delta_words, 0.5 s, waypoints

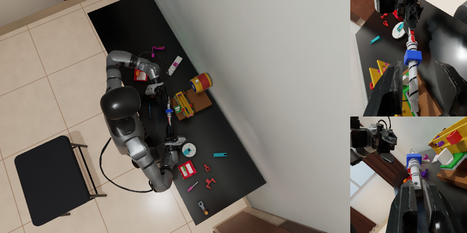R -30 1143 282, -6 -13 99, 71 69 14, 10. L -63 1091 389, 28 53 -80, -85 52 4, 36. Camera 1257, 0 96 28, 100 0 0

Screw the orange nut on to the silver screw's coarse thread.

R right 1 tipnear 1 cw 1 tipright 8 close 10 L left 16 up 4 away 18 tipnear 2 ccw 5 tipleft 1 open 1
